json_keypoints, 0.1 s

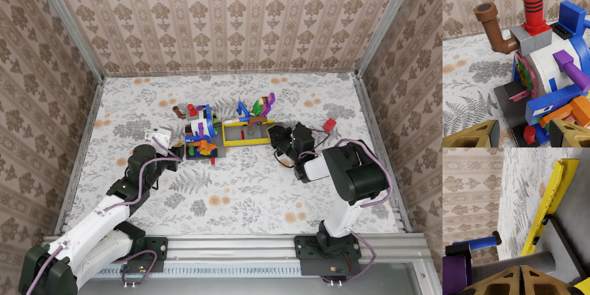R 398 -151 79, 81 48 -32, -27 -17 -95, 0. L 292 175 182, 87 -33 -35, -35 -94 3, 35. Camera -158 1 948, 49 3 -87, 0 -100 -3
{"right": {"points": [299.8, -208.8, 117.3, 400.3, -149.0, 88.2, 394.8, -152.5, 69.2]}, "left": {"points": [186.9, 214.8, 224.3, 282.2, 148.8, 182.7, 301.4, 200.7, 181.3]}}

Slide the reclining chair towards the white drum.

{"right": {"points": [320.2, -199.4, 110.1, 419.5, -137.9, 80.9, 414.1, -141.4, 62.0]}, "left": {"points": [186.9, 214.8, 224.3, 282.4, 149.4, 182.7, 301.2, 200.2, 181.3]}}
